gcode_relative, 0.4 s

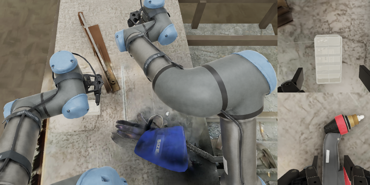R 727 -48 47, 6 8 -99, 83 -56 0, 45. L 416 209 86, 0 0 -100, -100 -4 0, 87. Camera 54 -9 944, 43 -1 -90, 0 -100 1

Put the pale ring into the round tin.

T1 G91 G1 X-0.5 Y-0.3 Z12.8 A0.0 B0.0 C0.0 S44.3
T2 G91 G1 X0.0 Y0.0 Z0.0 A0.0 B0.0 C0.0 S87.2
